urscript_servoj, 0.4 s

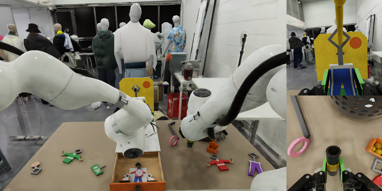R joints -25 -16 49 -151 3 161 39, 478 -244 67, 40 -1 -91, -27 -96 -11, 27. L joints -23 4 -28 -134 128 104 -144, 536 35 270, 98 4 21, 4 -100 1, 49. Camera -309 -14 611, 94 1 -34, 1 -100 -2
servoj([-0.4398, -0.2741, 0.8469, -2.6402, 0.0592, 2.8090, 0.6772]) # right
rq_move(172) # right
servoj([-0.4043, 0.0628, -0.4930, -2.3386, 2.2266, 1.8202, -2.5050]) # left
rq_move(102) # left

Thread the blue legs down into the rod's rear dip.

servoj([-0.8559, -0.6585, 1.3725, -2.6864, -0.2488, 2.9675, 1.2197]) # right
rq_move(255) # right
servoj([-0.3803, 0.1793, -0.4546, -2.2566, 2.3198, 1.8207, -2.5265]) # left
rq_move(228) # left
